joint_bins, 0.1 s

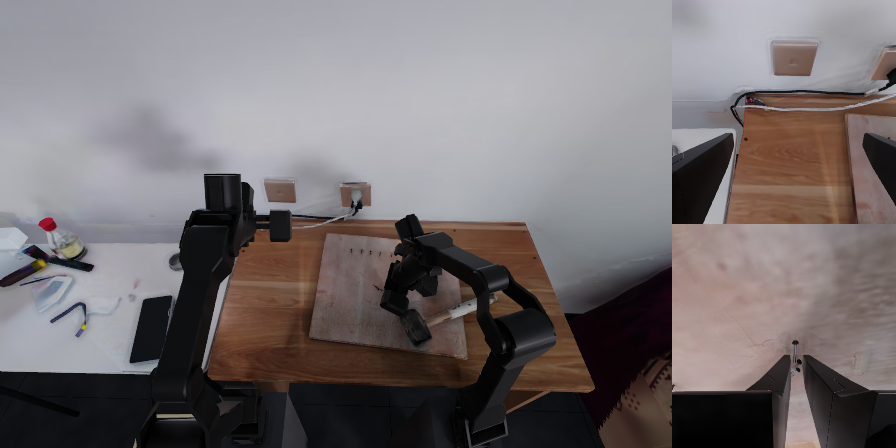R joints 17 102 63 -40 -16 126, 321 -83 37, 11 32 -94, -95 30 -1, 8. L joints 1 69 73 -45 1 0, 348 235 276, 75 0 -66, 0 -100 0, 86. Camera -118 47 838, 63 1 -77, 2 -100 0

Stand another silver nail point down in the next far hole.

128 128 126 130 127 129 26 128 128 128 128 128 128 255
